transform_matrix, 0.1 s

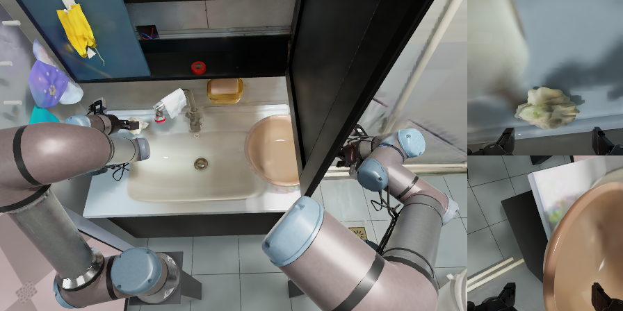R 365 -295 123, 33 41 -85, 30 81 50, 87. L 588 473 72, 62 -15 -77, 23 97 0, 88. Camera -98 32 1008, 48 1 -88, -2 -100 -2
right matrix: -0.897 0.297 0.328 0.365 0.418 0.812 0.407 -0.295 -0.146 0.502 -0.852 0.123; gripper: 0.087
left matrix: -0.747 0.228 0.624 0.588 0.175 0.974 -0.145 0.473 -0.641 0.001 -0.768 0.072; gripper: 0.088

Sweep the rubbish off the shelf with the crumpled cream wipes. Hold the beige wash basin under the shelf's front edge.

right matrix: -0.897 0.297 0.328 0.365 0.418 0.812 0.407 -0.295 -0.146 0.502 -0.852 0.122
left matrix: -0.746 0.236 0.623 0.592 0.181 0.972 -0.150 0.470 -0.641 0.001 -0.767 0.072
